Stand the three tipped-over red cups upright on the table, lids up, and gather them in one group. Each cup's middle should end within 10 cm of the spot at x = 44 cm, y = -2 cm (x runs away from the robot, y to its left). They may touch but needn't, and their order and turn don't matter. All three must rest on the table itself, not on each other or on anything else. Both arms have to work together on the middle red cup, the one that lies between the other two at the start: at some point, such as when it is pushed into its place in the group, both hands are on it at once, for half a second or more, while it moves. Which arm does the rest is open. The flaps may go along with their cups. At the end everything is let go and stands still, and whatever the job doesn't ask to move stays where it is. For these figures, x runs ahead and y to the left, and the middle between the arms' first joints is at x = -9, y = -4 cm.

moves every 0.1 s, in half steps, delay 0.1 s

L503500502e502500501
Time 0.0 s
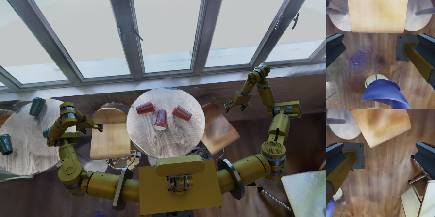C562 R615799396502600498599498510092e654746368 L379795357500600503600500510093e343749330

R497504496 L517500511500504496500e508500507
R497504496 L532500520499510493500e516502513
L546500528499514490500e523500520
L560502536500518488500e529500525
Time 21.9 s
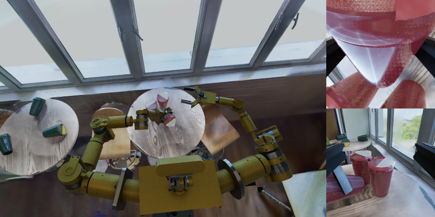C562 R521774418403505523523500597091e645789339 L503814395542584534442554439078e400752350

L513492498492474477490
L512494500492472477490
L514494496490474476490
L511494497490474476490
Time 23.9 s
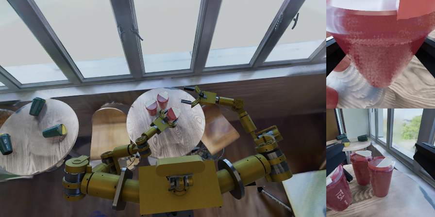C562 R521774418403505523523500597091e645789339 L511806397549551571572522434078e409793313

L507502492490474476490
L506504494490474476490e525508471
L506504494493478480490e518502485
L504502497494484485490
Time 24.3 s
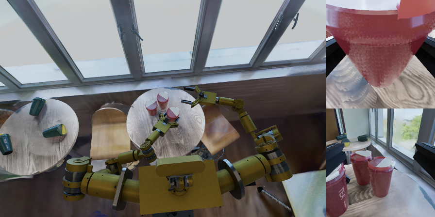C562 R521774418403505523523500597091e645789339 L512806397543547577586504449078e415796306

L504502497497492494490
hold
hold
hold
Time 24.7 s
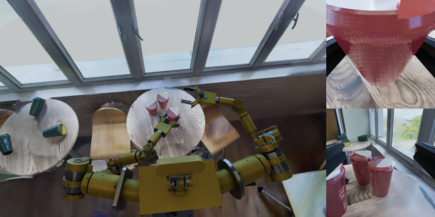C562 R521774418403505523523500597091e646789337 L512806396542547578588500452078e416796304

hold
R505576446500488488500e516506479
R523702334495466468500e551512441
R522658373493474476500e540508453
R528612399493482484500e532504463
R517562436498488492500e520502477
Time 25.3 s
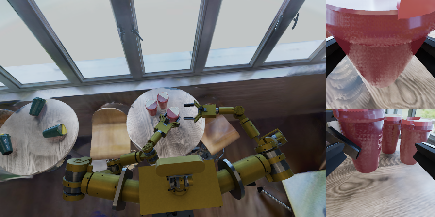C562 R525803393402521505505498600091e652790331 L512806396542547578588500452078e416796304

R508526477497496496500
hold
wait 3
R488502500
R475506500
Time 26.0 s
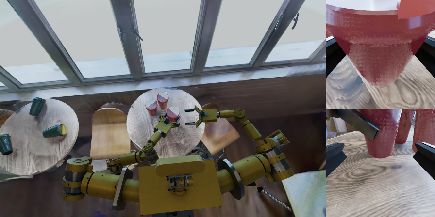C562 R526807390403523503503500600091e653791330 L512806396542547578588500452078e416796305

R475504500
R477502501 Le487494523
R475504500 Le485492528
R471504498 L498498503
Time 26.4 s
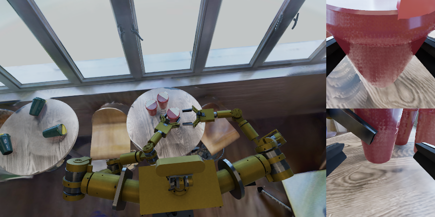C562 R521809390403523503503499600091e649792330 L512806396542547578588501452078e416795306

R480502498
R479502500
R474504502 Le486492524
R472504501 Le485490528
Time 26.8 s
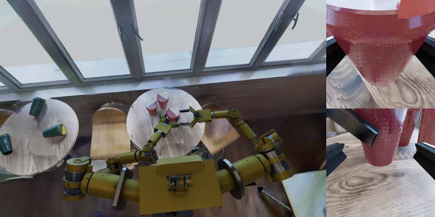C562 R516810390403523503503499600091e646793331 L513807396542547577588500452078e415795308

R482500499
R480500498
R475504500
R470504500
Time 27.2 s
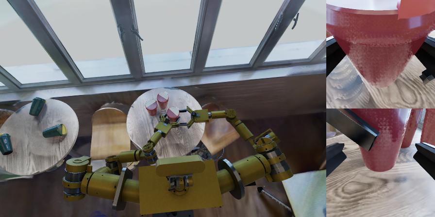C562 R511811390403523503503499600091e642793332 L512806396542547578588501452078e414794310

R479502500 Le488492521
R481502501 Le488490521
R476504503 L499496502
R477504501
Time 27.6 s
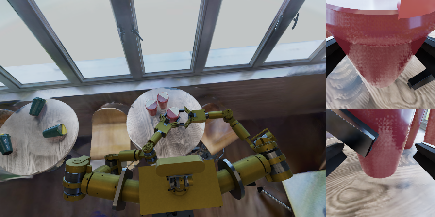C562 R507812390403523503503500600091e639794332 L512806396542547578588501452078e413793312

R480502498
R482502499
R488500500497500501493 Le492494514
R496500500497500501493 Le492494514
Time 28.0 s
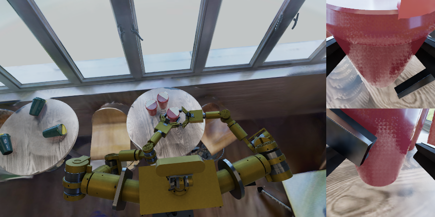C562 R503813391403523503503500600089e636795333 L512806396542547577588500452078e413792313

R500500500500500500486
R500500500500500500486
R500500500500500500486
R500500500500500500486
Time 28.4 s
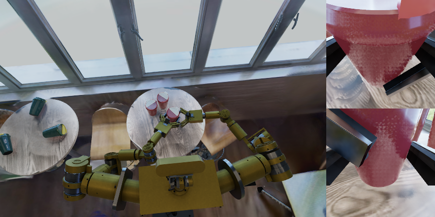C562 R503813390403523502503501600071e635795333 L512806396541547578588501453078e412792314

R500500500500500500486
R500500500500500500493
R500500500500500500493
R494504506500500500493 L494504506
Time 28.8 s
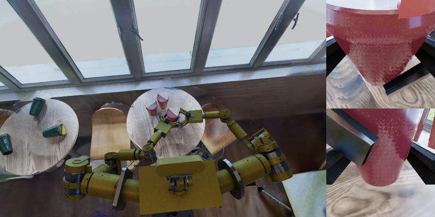C562 R503813390403523502503501600071e635795333 L512806396541547578588501453078e412792315

R490508510 L489508512
R488508514 L487510516
R488506514 L487512516
R488508514 L486512513
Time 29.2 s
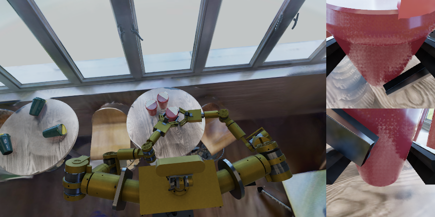C562 R501815393403523503503500600071e632795335 L510808399542547578588501453078e409792315

R488510514 L486512513
R488510514 L486514513
R489510512 L489514512
R489514512 L489514512
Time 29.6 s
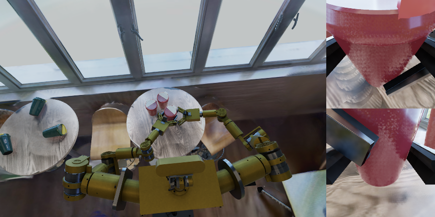C562 R499817395403523502503501600071e628794336 L508811401542547578588500453078e406792315

R490514510 L489516512
R490512510 L490516510
R491512509 L491514509
R494510506 L492512507
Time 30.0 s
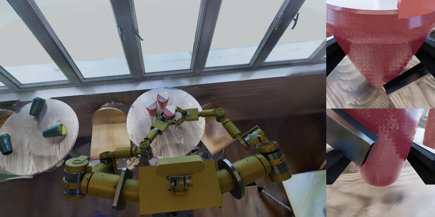C562 R497820398403523503503500600071e625794337 L506814403542547578588501453078e404792315

R495508504 L493510505
R496504503500500500521 L496504503501500498514
R499500502500500500521 L500500500501500498514
R500500500500500500516 L500502500500500500511
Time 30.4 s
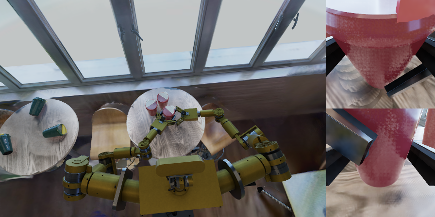C562 R496821398403523503503501600088e623794338 L505814404542546578588500452089e403793315

hold
hold
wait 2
R512492500 L494492490
R525484500 L487484479
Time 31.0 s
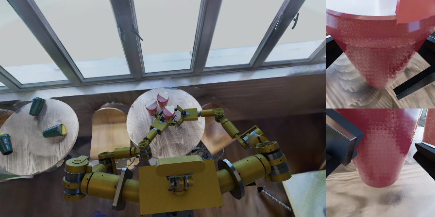C562 R497820398403523502503500600091e625794338 L505814403542546578588500452091e402793314

R541476500 L483476465
R551472499 L479470456
R559472501 L475466450
R562468500 L474466447
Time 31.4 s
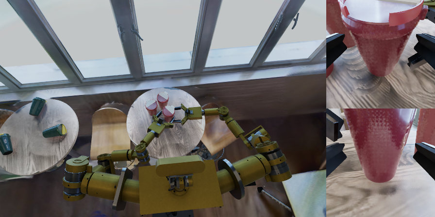C562 R506814398403522502503501600091e633793337 L500807395542546578588500453091e401795312

R555474500 L480470454
R544480499 L485476462
R534484501 L488482473
R525490500 L492486477
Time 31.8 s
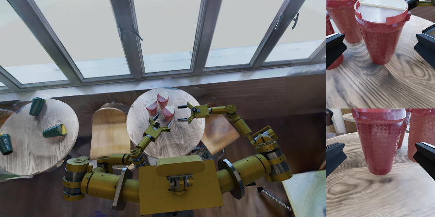C562 R515808398403523503503500600091e641791337 L496802387542546578588500452091e400796309

R513496501 L495492488e510508483
R504500500 Le508506486
hold
hold
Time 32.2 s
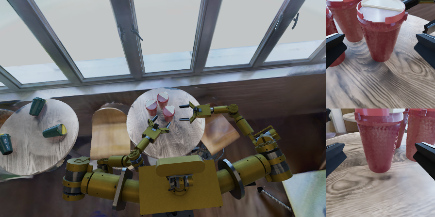C562 R517807398403523503503500600091e643791337 L495801385542546578588500452091e401797307

hold
hold
hold
hold
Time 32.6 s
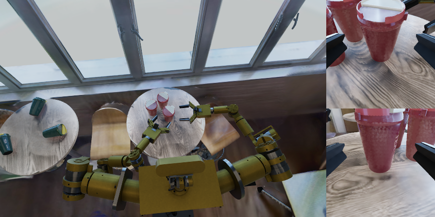C562 R517807398403523503503500600091e643791337 L495801385542547578588500452091e401797307

hold
hold
hold
hold
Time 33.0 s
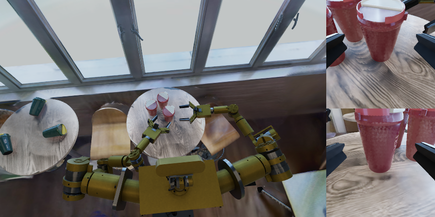C562 R517808398403523503503500600091e643791337 L495801385542547578588500452091e401797307

hold
hold
hold
hold
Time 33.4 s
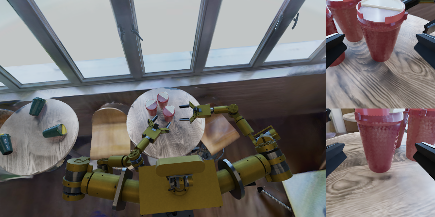C562 R517808398403523503503500600091e643791337 L495801385542547578588500452091e401797307

done
